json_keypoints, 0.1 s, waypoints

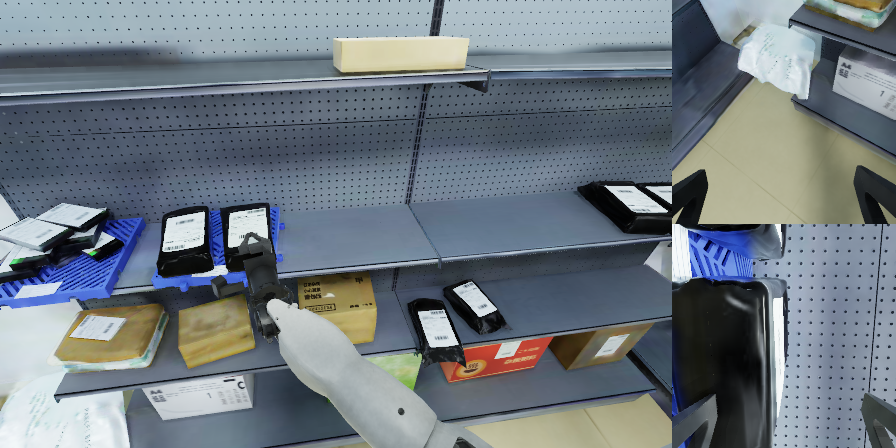R 740 -264 98, 94 -35 -1, 1 0 100, 89. L 596 282 -132, 78 8 -62, -1 -99 -14, 90. Base. Head -44 37. Camera 176 7 618, 58 -55 -60, -69 -72 0
{"right": {"points": [628.3, -221.3, 98.9, 740.0, -263.6, 43.1, 741.0, -264.0, 152.2]}, "left": {"points": [501.7, 272.7, -58.1, 595.1, 227.8, -139.8, 596.2, 336.3, -124.5]}, "base": [0.0, 0.0, 0.000], "head": [-0.763, 0.646]}

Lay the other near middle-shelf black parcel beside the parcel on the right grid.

{"right": {"points": [628.8, -221.6, 100.1, 740.5, -263.9, 44.0, 741.6, -264.3, 153.9]}, "left": {"points": [501.2, 272.6, -58.6, 594.4, 227.8, -140.5, 595.6, 336.3, -125.2]}, "base": [-0.1, 0.0, -0.001], "head": [-0.757, 0.646]}
